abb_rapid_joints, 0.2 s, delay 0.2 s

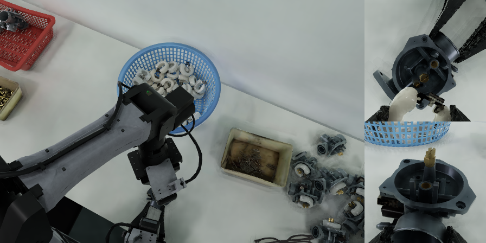R joints 84 119 36 46 68 36, 192 94 36, 96 19 -21, 20 -98 1, 37. L joints -18 103 82 -81 15 113, 254 108 112, -28 -18 -94, -76 64 11, 40. Camera 160 -5 770, 34 18 -92, 44 -90 -1
T_ROB_R: MoveAbsJ [84.3,119.3,35.5,46.3,68.3,35.5], vmax, fine, tool0;
T_ROB_R: g_MoveTo 36.8;
T_ROB_L: MoveAbsJ [-17.6,103.5,81.8,-80.9,14.6,112.5], vmax, fine, tool0;
T_ROB_L: g_MoveTo 39.7;

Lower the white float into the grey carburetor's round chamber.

T_ROB_R: g_MoveTo 33.5;
T_ROB_L: MoveAbsJ [-18.3,104.2,83.6,-83.1,16.5,112.7], vmax, fine, tool0;
T_ROB_L: g_MoveTo 35.7;
